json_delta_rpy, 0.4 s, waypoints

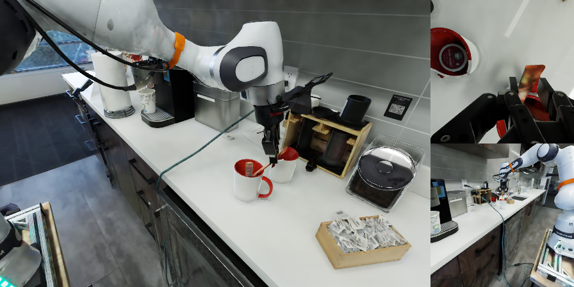R 677 -287 165, 12 -21 -97, -87 -50 0, 30. Camera 226 -571 527, 53 65 -54, 78 -63 1

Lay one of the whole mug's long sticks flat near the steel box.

{"arm": {"position": {"x": 3.6, "y": -7.3, "z": 11.3}, "rotation": {"roll": -1.9, "pitch": -0.8, "yaw": -0.3}, "grip": 0.01}}
